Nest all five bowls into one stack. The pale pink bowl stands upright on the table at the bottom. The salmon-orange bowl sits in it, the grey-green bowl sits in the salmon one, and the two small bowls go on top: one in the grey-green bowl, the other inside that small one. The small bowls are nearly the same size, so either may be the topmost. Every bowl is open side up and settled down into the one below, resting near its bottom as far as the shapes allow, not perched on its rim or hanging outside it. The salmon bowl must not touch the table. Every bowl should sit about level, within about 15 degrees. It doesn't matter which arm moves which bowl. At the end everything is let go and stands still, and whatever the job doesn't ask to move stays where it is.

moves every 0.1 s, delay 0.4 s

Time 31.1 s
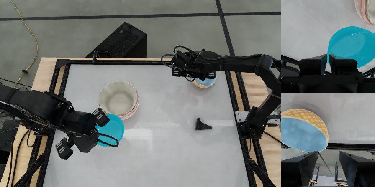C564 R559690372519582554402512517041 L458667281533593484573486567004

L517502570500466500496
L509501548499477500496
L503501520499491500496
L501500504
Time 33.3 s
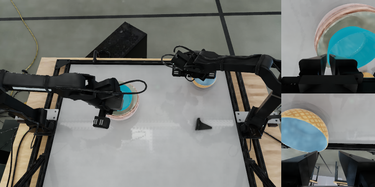C564 R559690372519582554402512517041 L471682317536593507517486598004

L500500500501500500511
L500500501501500500509
hold
hold
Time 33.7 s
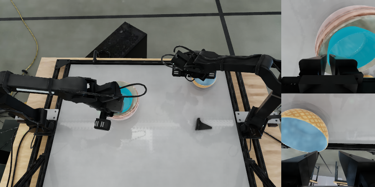C564 R559690372519582554402512517041 L471686317536593507517486598006

hold
L500494499
L500488498
L500484498
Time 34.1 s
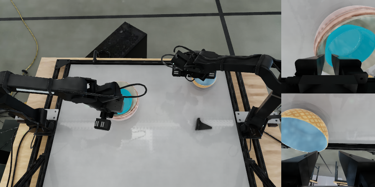C564 R559690372519582554402512517041 L471686317536593508517485598014

L500485498
L500485498
L500489499
L500489499
L499488498
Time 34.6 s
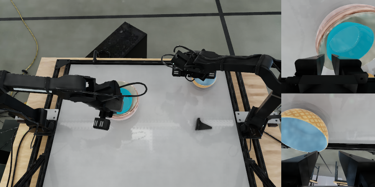C564 R559690372519582554402512517041 L471681316536593507517486597015

L499489499
L499496500
hold
hold
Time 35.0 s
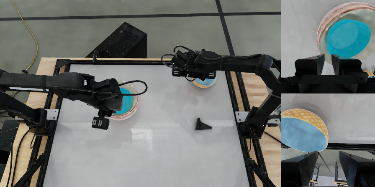C564 R559690372519582554402512517041 L470676315536593507517486597015

hold
hold
L496497508499497498500
L486488527499490495500
